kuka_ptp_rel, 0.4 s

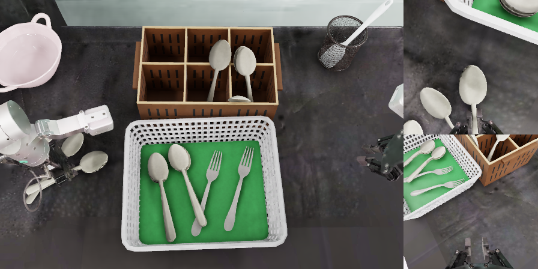R joints 69 78 -82 -96 49 23 45, 441 -278 163, 30 57 -76, 88 -47 0, 18. L joints -90 49 122 -80 -50 35 -34, 450 290 25, 10 -17 -98, -90 -44 -1, 8. Camera 152 4 873, 41 2 -91, 2 -100 -1

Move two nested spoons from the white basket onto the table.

R: GRIP(18.9)
L: PTP_REL {A1 0.64, A2 -0.36, A3 0.00, A4 0.58, A5 -0.11, A6 -0.41, A7 0.35}
L: GRIP(0.0)
